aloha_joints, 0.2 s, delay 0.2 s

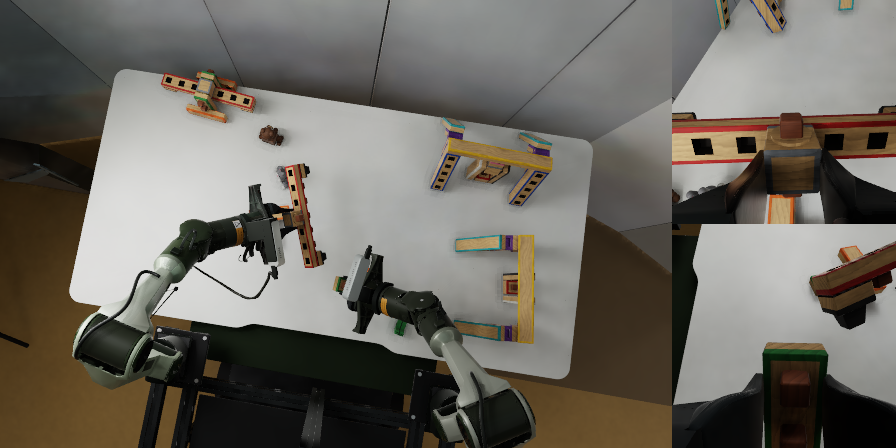R joints 31 94 -33 -93 -31 44, 210 -42 135, 10 69 -72, 99 -6 8, 31. L joints -15 94 -42 90 -36 -43, 327 96 162, 39 -67 -63, -91 -35 -20, 31. Camera 210 -23 1295, 11 2 -99, 18 -98 0
[-0.255, 1.645, -0.727, 1.573, -0.622, -0.752, 0.31, 0.534, 1.634, -0.571, -1.623, -0.533, 0.775, 0.31]

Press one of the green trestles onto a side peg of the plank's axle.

[-0.392, 1.686, -0.697, 1.559, -0.620, -0.742, 0.00, 0.519, 1.609, -0.557, -1.706, -0.606, 0.836, 0.00]
